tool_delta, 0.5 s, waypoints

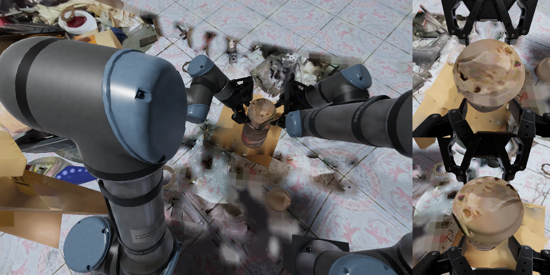R 212 755 397, -56 83 8, 15 0 99, 71. L 119 753 410, 56 83 -7, -13 0 -99, 70. Camera 1002, -6 92 38, 100 7 0

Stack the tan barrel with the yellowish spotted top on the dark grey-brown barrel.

R496501512500501499499 L495500510500502501499
